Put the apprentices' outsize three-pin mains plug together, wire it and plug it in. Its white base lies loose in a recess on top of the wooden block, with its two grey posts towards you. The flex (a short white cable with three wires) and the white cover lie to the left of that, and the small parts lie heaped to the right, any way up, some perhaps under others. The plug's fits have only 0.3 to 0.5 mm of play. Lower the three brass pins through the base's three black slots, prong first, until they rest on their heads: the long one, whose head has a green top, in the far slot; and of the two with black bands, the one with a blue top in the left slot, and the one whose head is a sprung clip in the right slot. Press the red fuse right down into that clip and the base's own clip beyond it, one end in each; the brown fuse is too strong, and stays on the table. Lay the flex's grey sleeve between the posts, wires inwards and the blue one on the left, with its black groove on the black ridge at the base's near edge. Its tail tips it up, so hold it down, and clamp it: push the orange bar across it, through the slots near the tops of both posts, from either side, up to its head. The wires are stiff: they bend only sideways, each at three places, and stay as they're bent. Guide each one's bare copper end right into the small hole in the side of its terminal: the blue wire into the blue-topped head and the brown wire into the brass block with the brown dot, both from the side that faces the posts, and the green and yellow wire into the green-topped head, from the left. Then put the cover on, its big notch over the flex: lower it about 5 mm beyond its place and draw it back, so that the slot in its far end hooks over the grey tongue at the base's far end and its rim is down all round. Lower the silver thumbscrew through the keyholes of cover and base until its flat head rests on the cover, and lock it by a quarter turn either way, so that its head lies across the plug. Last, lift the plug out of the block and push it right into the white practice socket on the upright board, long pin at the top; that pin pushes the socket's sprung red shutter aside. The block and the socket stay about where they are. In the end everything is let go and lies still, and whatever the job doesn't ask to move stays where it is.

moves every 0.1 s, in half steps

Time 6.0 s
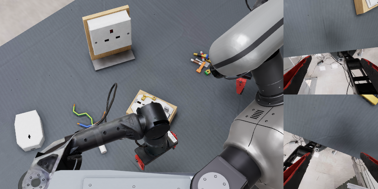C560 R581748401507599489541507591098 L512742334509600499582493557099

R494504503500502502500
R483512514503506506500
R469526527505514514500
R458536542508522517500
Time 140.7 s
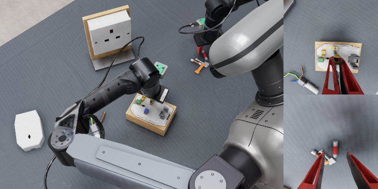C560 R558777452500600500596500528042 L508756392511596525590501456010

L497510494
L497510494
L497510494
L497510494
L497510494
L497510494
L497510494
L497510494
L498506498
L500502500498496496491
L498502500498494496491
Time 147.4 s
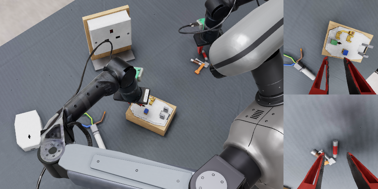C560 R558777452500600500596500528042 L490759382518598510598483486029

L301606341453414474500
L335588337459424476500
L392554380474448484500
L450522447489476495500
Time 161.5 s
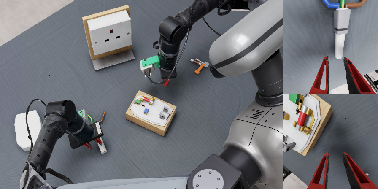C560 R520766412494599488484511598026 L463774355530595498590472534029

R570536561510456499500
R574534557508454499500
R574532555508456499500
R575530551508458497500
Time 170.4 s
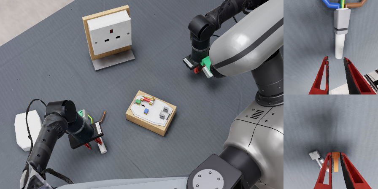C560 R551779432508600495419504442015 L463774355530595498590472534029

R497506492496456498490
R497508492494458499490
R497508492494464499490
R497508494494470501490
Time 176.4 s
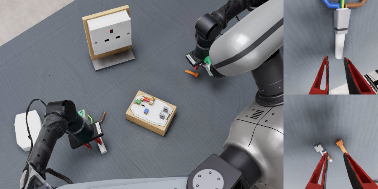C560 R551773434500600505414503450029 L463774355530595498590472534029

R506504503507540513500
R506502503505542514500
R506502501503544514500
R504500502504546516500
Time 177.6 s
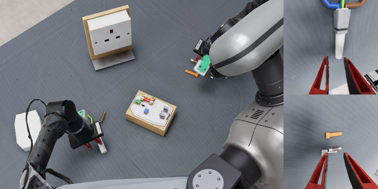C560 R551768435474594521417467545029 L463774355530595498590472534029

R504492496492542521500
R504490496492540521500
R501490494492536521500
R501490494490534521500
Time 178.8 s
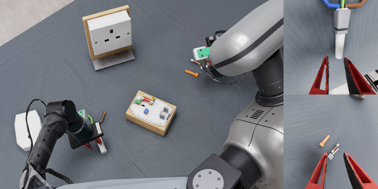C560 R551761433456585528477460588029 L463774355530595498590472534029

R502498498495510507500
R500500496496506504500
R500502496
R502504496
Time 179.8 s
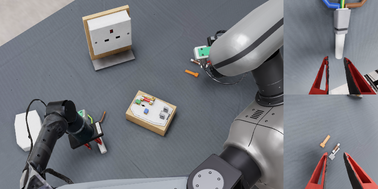C560 R551761433455585528481461590029 L463774355530595498590472534029

R496512498495512509500
R496524496487522515500
R495538494484530520500
R500548496480538524500
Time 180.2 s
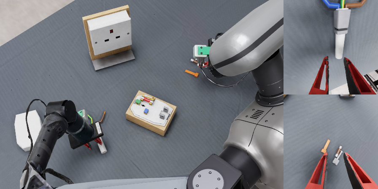C560 R549764433448580529503468595029 L463774355530595498590472534029

R505554491476540526500
R513558489474538525500
R517556488476536524500
R519552486478534522500
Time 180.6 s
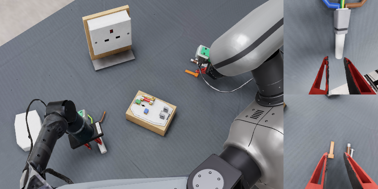C560 R549773431439573532534488593029 L463774355530595498590472534029

R521546484480528518500
R519538484485518514500
R515526490491510507500
R512516497496504500500
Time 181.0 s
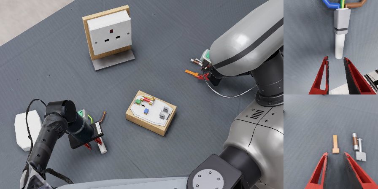C560 R551778428437570532545500589029 L463774355530595498590472534029

R504506502
R500502504
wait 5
R498500500500500500495
R496502500500500500495
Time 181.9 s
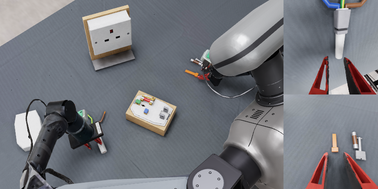C560 R552779429437571532546500589027 L463774355530595498590472534029

R496502500
R494502501500498500500
R494502499
R492502499
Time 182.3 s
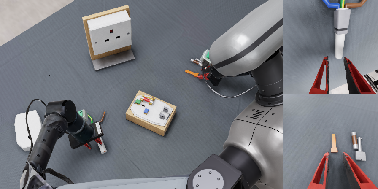C560 R552780429437571532546500589025 L463774355530595498590472534029

R492502499
R492502497
R494502497
R494502497
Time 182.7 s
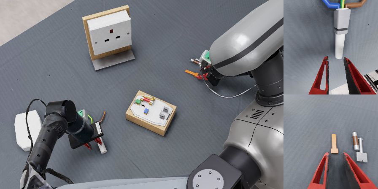C560 R551780429437571532546500589025 L463774355530595498590472534029

R496504496
R496504498
R494504499
R494504499
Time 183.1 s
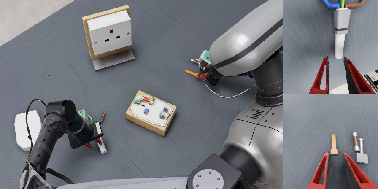C560 R550781430437571533546500589025 L463774355530595498590472534029

R494502497
R494502497
R494502497
R494504497
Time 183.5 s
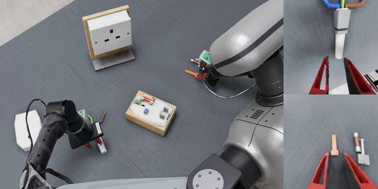C560 R550782430437571532546500589025 L463774355530595498590472534029

R494504499
R496504498
R496504498
R498504498
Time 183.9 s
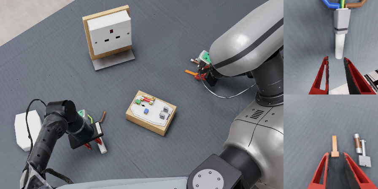C560 R549782430437570532545500589025 L463774355530595498590472534029

R498504498
R500500500
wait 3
L502500500
L504502500
L504504500500498500500
L504504500500496500500
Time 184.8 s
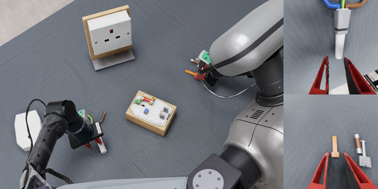C560 R549782430437571532545500589025 L463774355530595498589473535029

L504504502
L506506499502498500500
L508506499
L508506495500496500500
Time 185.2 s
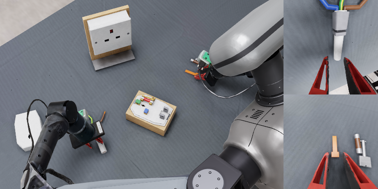C560 R549782430437571532545500589025 L464774356530595499589472537029

L506506495
L506506495
L506506497500498500500
L506506497
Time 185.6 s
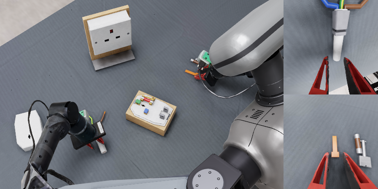C560 R549782430437571532545500589025 L464775356530595500588473538029

L506506497500498500500
L506506497
L506506497502498500500
L504506498
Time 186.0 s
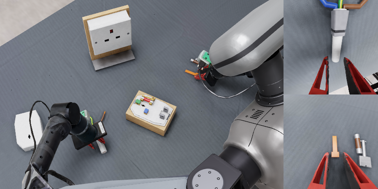C560 R549782430437571532545500589025 L465776356530595501588472539029

L504506496
L504506498
L504508498
L504508500
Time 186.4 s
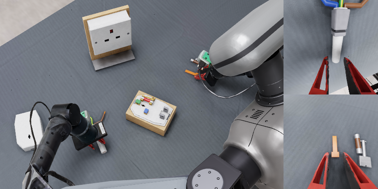C560 R549782430437571532545500589025 L465776356530595501588472539029

L504508500
L504506500
L504506500
L504506500
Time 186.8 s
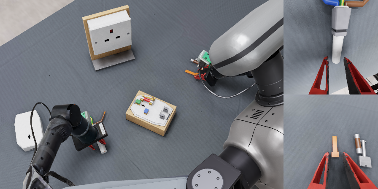C560 R549782430437571532545500589025 L466777356530595501588472540029

L504508500
L504508502
L506508501
L506506501
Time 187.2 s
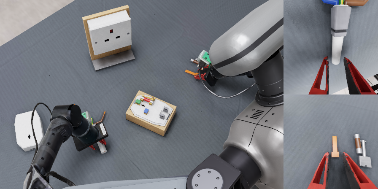C560 R549782430437571532545500589025 L466778356530595501588472539029

L504508500
L504508502
L506508501
L504508502
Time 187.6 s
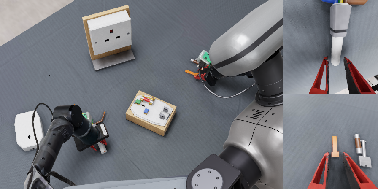C560 R549782430437571532545500589025 L467778356530595501588472539029

L504508500
L502508500
L502508500
L502508502
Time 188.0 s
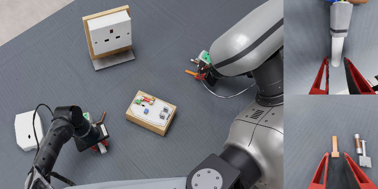C560 R549782430437571532545500589025 L467779356530595501588472539029

L504508500
L504508502
L504508500
L504508502
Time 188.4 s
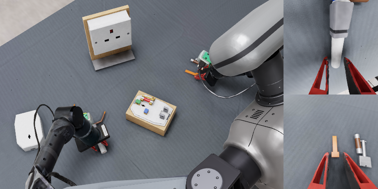C560 R549782430437571532545500589025 L467780356530595501588472539029

L502506500
L502504500
L502504500
L502504500
L502504500
L502504500
L502504500
L500500500
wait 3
R500500500502500500475 L500500500500500500470
R500500500502500500475 L500500500500500500470
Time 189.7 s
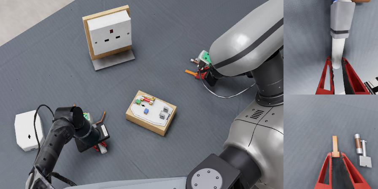C560 R549782430437571532545500589015 L467780356530596501588472539019

R500500500500500500487 L502498500500500500481
R500500500500500500487 L502498500500500500481
R500500500500500500487 L502498500500500500481
R502476504 L500460498
R504452504502500500490 L498422496
R499434506 L492396499
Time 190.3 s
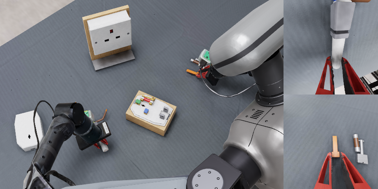C560 R550778429438572531545500589015 L468772356531595501588472539019

R495432511 L486396499
R495432511 L492400497
R495432509 L494400499
R495454509 L492434499
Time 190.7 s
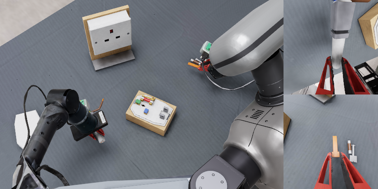C560 R550767429438571532545499589015 L467755356530595501588472539019

R495476509 L492472499
R499492508 L498494496
R500494504 L498494496
R500494504 L498494496
R498494504 L498494496
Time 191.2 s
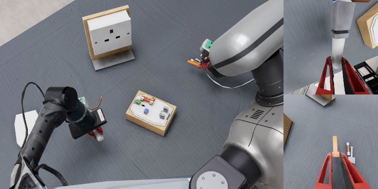C560 R549765430437571532545499589015 L467753356530596501588472539019

R498496504 L500498496
hold
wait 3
L500498502
L507500505498498500490
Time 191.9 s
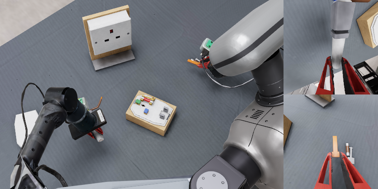C560 R549765430437571533545499589015 L467753356530596501587472540019

L515502509496496502490
L526504516496494504490
L534506523496494504490
L543510526496494504490
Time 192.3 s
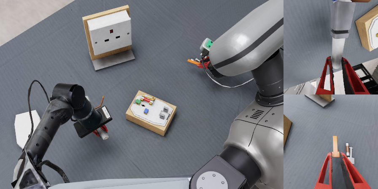C560 R549765430437571533545499589014 L471753358527596500585476548019

L549512529497492506490
L559512528497492506490
L565510530499490506490
L569510531499488506490
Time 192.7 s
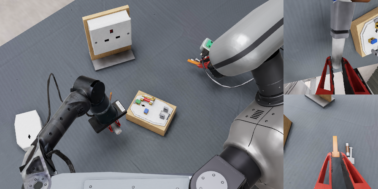C560 R549765430437571533545499589014 L481755363522597500580482557019

L573510531500488504490
L579508530502488504490
L583506528502486504490
L587504528504486502490
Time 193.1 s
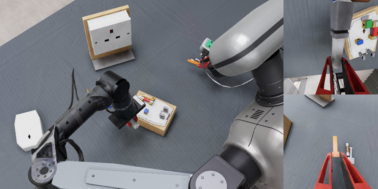C560 R549765430437571533545499589014 L495755368519598504571484568019

L587502526506488501490
L587500522506486499490
L588496519506486497490
L588494517508486495490
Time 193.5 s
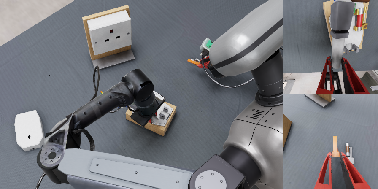C560 R549765430437571533545499589015 L511755372518598510560481577019

L584494514508488495490
L579492508507488493490
L575492507507488493490
L569490505507490491490
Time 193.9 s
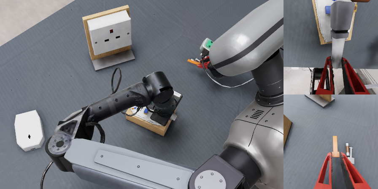C560 R549765430437571533545499589015 L524753374520597516549476583019

L564490502505492491490
L555492503505494493490
L546494501505496493490
L534494501504496496490
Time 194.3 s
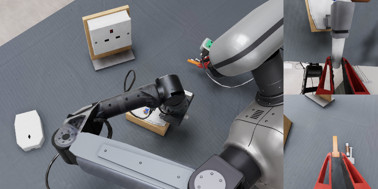C560 R549765430437571533545499589015 L533751374523595520543471586019

L522496500
L512500503
L506500503
L504500504
L504502502
L506502501
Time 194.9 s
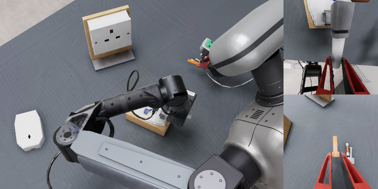C560 R549765430437571533545499589015 L535751374524595521542471586019

L504500502
hold
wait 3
R500504496500496496490
R497512492501488490490
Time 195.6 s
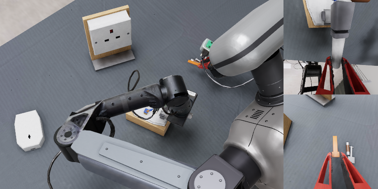C560 R550766430438572531543498590015 L535751374524595521542470586019

R493516491505480485490
R491520491504476481490
R488522485502470480490
R486520483502466478490
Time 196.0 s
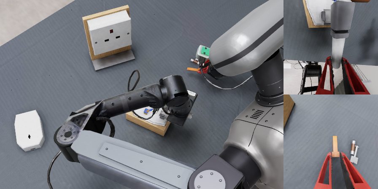C560 R550770427445581521524492597015 L535751374524595521542470586019

R486516481502462478490
R484512477500458480490
R482508476498456482490
R482502476496456482490
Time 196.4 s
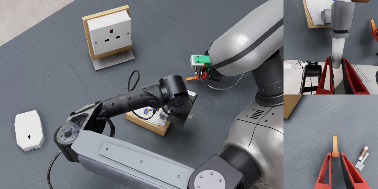C560 R549774421454589504492491599015 L535751374524595521542470586019

R481496474494454484490
R479488472491454489490
R477482470489456493490
R475474472489458495490
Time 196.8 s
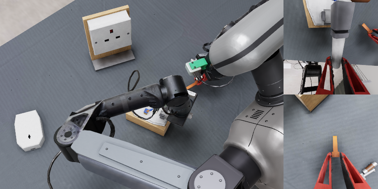C560 R547772415465592484459500591015 L535751374524595521542470586019

R475468472488460499490
R473464473486462501490
R473464475486466503490
R472462479489470507490
